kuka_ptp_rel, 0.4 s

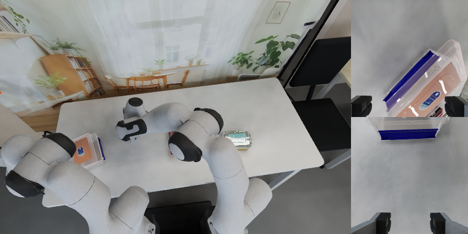R joints 31 38 12 -103 15 150 -31, 498 250 114, -3 30 -95, 97 23 4, 42. L joints 50 39 7 -102 -40 103 64, 388 623 98, 23 -67 -71, 81 -28 52, 78. Camera -131 20 1182, 55 -4 -83, -10 -99 -2

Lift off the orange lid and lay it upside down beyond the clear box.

R: PTP_REL {A1 -5.47, A2 -3.15, A3 1.60, A4 -5.41, A5 2.06, A6 1.50, A7 -4.99}
R: GRIP(41.8)
L: PTP_REL {A1 2.35, A2 0.96, A3 -2.21, A4 0.89, A5 -0.39, A6 -2.10, A7 10.32}
